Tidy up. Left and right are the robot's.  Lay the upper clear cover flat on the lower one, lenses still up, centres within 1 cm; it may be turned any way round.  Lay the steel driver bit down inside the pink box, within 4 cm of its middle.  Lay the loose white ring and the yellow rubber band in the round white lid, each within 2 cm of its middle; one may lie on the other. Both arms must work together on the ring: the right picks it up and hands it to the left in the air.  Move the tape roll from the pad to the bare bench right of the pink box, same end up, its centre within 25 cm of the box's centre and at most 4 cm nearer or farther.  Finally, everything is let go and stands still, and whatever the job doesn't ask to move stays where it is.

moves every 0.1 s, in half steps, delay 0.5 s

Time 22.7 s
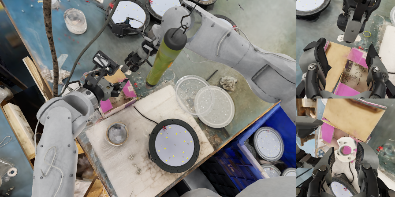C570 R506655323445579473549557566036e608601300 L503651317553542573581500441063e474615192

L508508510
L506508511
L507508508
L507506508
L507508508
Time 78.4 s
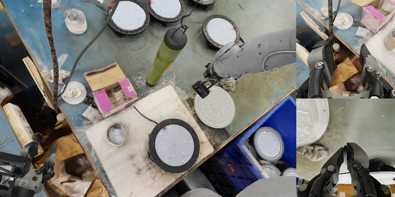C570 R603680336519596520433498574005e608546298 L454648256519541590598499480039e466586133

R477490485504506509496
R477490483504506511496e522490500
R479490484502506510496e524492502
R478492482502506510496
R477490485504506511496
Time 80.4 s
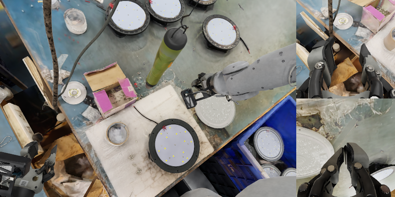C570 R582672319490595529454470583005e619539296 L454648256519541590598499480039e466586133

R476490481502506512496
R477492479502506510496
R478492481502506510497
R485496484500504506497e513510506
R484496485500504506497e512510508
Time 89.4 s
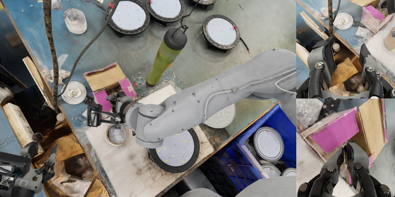C570 R496670299456576548500446584005e590588295 L454648256519541590598499480039e466586133

R507508506
R508508505
R506506504
R503502503
hold
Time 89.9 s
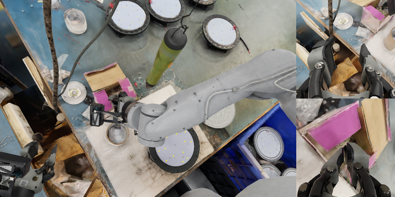C570 R498671300456576548499447585005e591589295 L454648256519541590598499480039e466586133

R501500502503500501514
R501500502503500501511
R503502501500500500508
R504504499
R504504499
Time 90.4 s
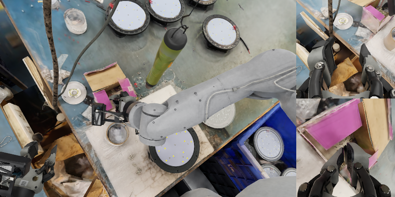C570 R499672300456576548499447585005e592589296 L454648256519541590598499480039e466586133

R502504499
hold
hold
hold
hold
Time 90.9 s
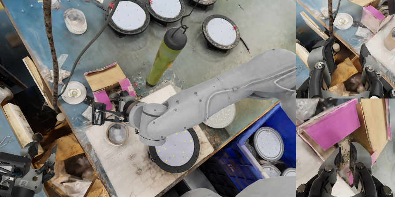C570 R498672301455575548500446584014e592589296 L454648256519541590598499480039e466586133

R504492494
R507480491
R505476492
R500470494
R502466493
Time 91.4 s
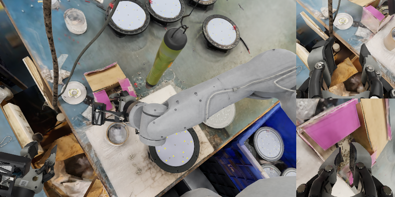C570 R498672301455575548500446584014e592589296 L454648256519541590598499480039e466586133

R501464491500500504500
R500466494
R501470491495500504515
R503470486491498505515
R505472485490498508510e529504515
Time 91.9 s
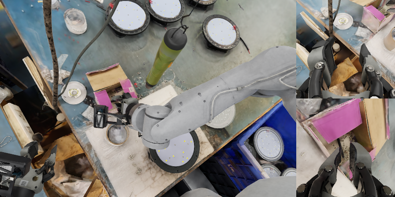C570 R501669298456576548499447585014e593587297 L454648256519541590598499480039e466586133

R502476489492500507500e523508511
R503486486488500507524
R505488479484498508523
R507488478483498511514
R503488486488500509500
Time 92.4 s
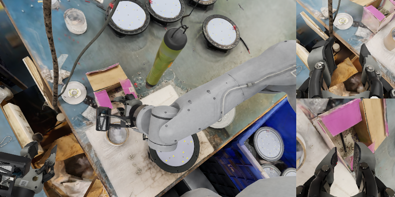C570 R503664294454578543499451587027e596585299 L454648256519541590598499480039e466586133

R506490487486500507524
R506490481482498509524
R507490480480498510515
R504490488488500507500
R504490488488500509524
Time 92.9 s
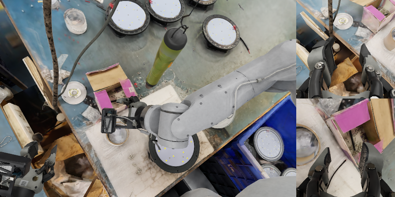C570 R505661288449580532500463593051e603587302 L454648256519541590598499480039e466586133

R505490479483498511524
R509492478480498510515
R505492490488500507500
R504496488489500506524e523522498
R504498483488500507524e525524497
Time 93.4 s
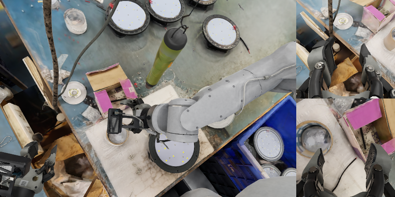C570 R507661283444581519500477597078e611591303 L454648256519541590598499480039e466586133

R506500481488500507515
R505498485490500508500
R502500489494500507500
R503504490
R501504491
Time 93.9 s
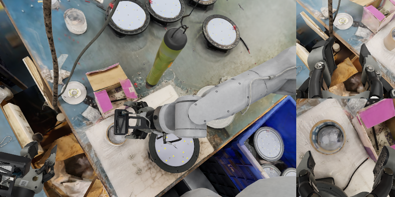C570 R509660277439579507499491600112e617595303 L454648256519541590598499480039e466586133

R500504494499500503500
R498502494
R499502496499500503500
R499502496
R499502498499500503500
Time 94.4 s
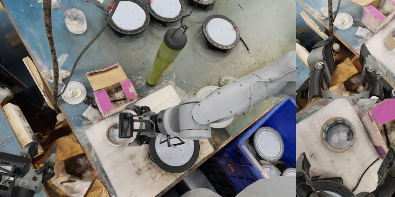C570 R510662272437577501499498600120e621599303 L454648256519541590598499480039e466586133

R499500498
R500502500
R497502499
R497502499
R496502500
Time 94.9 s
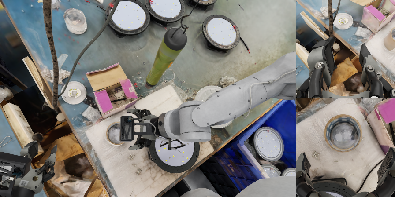C570 R511664270436577499498500600120e622600302 L454648256519541590598499480039e466586133

R497502497
R497502499
R497502499
R496500500
R494496502
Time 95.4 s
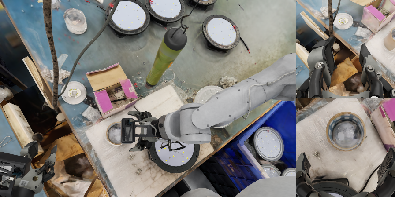C570 R512666268436577499498501600120e622601302 L454648256519541590598499480039e466586133

R495494504
R496494506
R494494507
R495494504
R497496503
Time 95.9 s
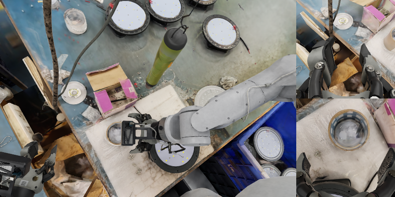C570 R512667267436577498498501600120e622602302 L454648256519541590598499480039e466586133

R499498503
hold
hold
R493508503
R485518506
R490520502
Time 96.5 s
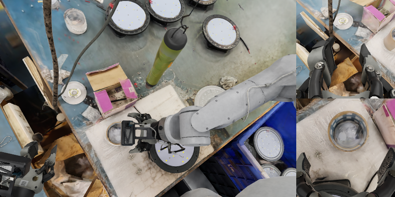C570 R512667267436576499499500600120e622602302 L454648256519541590598499480039e466586133

R491522499
R487524499
R483528500
R491520499
R490520497
R486522497
R484526497
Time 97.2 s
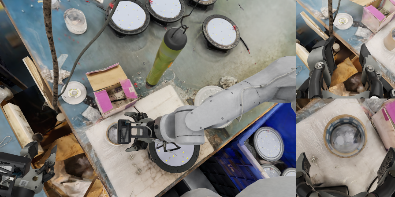C570 R508670269435576500499500600120e619604301 L454648256519541590598499480039e466586133

R484524497
R486524497
R492516495
R498508494
R500504496
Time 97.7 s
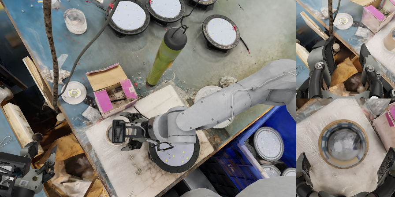C570 R505675269435576500499500600120e616606299 L454648256519541590598499480039e466586133

R501504497499500498494
R501504497499500498494
R501502497500500500488
R502502499500500500488
R502502499500500500488
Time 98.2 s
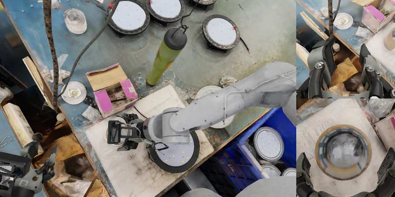C570 R502678269435576500499500600120e613608298 L454648256519541590598499480039e466586133

R500500500500500500488
R500500500500500500488
R500500500500500500488
R500500500500500500488
R500500500500500500488
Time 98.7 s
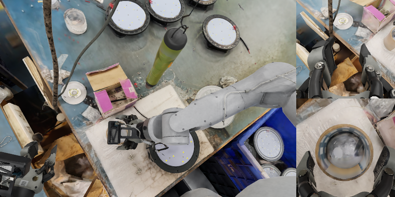C570 R502678268435576499499500600105e613608298 L454648256519541590598499480039e466586133

R500500500500500500494
R500500500500500500494
R504488500500500500494
R511478500500500500504
R508478504
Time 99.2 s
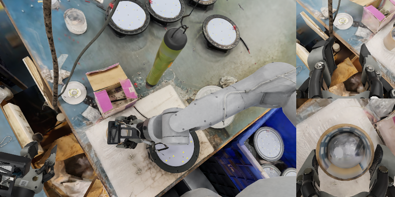C570 R502679268435576499499500600090e613608298 L454648256519541590598499480039e466586133

R506478504e513500501
R508474504e514500503
R509476501
R510476503
R510472505
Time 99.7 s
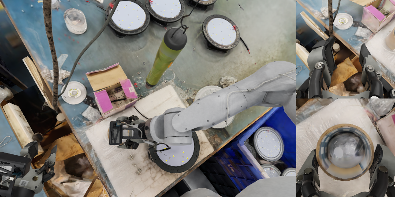C570 R504676268436577499499500600090e614607298 L454648256519541590598499480039e466586133

R506478504
R501488504
R499496503
hold
hold
